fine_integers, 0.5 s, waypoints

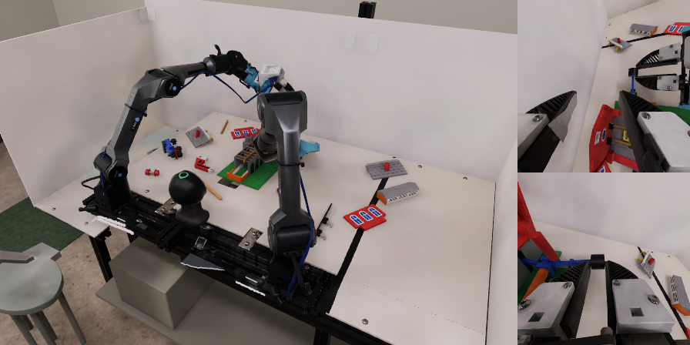R 446 -148 217, 89 -21 -40, -5 -93 36, 24. L 517 -33 317, 34 -73 -59, -93 -15 -35, 69. Camera -543 -509 840, 71 40 -57, 49 -87 0
44556,-14829,21656,23670,2107,14729,2372,51738,-3253,31695,18068,-18167,12201,6918

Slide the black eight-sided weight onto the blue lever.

44615,-12093,20741,23827,2568,14782,0,51739,-3253,31695,18068,-18167,12201,6981
